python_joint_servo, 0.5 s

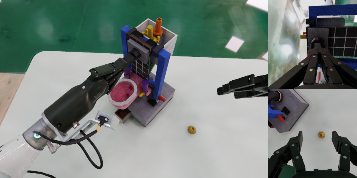R joints 130 -33 -89 71 -72 -76 105, 463 -261 222, 26 36 -89, 1 -93 -37, 59. L joints -43 59 22 -74 24 43 128, 514 26 314, 68 -72 13, 11 -8 -99, 0. Camera 238 -3 651, 49 4 -87, 2 -100 -3
right.servo_j([2.262, -0.571, -1.547, 1.242, -1.260, -1.324, 1.828])
right.gripper.move(0.059)
left.servo_j([-0.744, 1.032, 0.383, -1.286, 0.412, 0.752, 2.234])
left.gripper.move(0.000)

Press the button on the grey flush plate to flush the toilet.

right.gripper.move(0.060)
left.servo_j([-0.770, 1.046, 0.400, -1.277, 0.421, 0.736, 2.225])
